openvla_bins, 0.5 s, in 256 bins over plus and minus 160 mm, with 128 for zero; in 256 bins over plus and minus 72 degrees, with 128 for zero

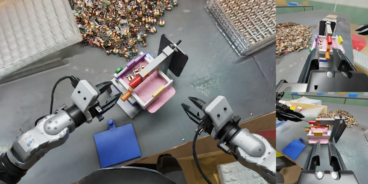R 125 28 554, -62 -53 58, 73 -65 20, 19. L -62 -6 572, 70 -52 48, 69 68 -27, 34. Camera 718, 0 -28 -96

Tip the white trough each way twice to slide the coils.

128 128 128 128 128 128 61 122 166 178 123 125 128 110
